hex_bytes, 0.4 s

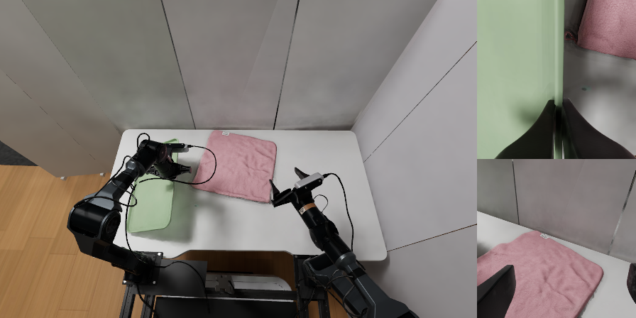R 153 759 354, -39 23 89, 91 -9 42, 91. L -249 867 401, 6 100 5, 100 -6 0, 6. Camera 1032, 0 87 49, 100 0 0

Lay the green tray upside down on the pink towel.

7F06DE8C290A87E7B61898469155D860B968552FFF
